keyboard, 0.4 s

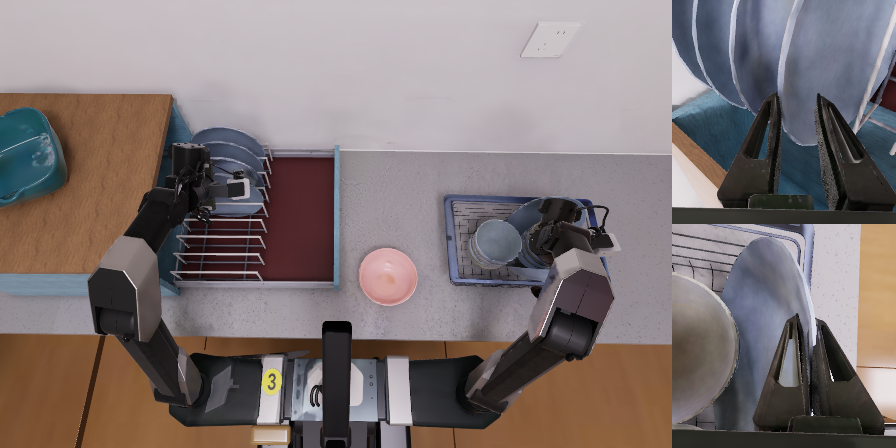R 549 856 236, 71 69 -14, 2 -21 -98, 3. L -287 806 442, -2 78 62, 0 62 -78, 19. Camera 1025, 0 92 38, 100 -1 0

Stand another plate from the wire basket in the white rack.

R> a1 s2 x3 L> r3 w1
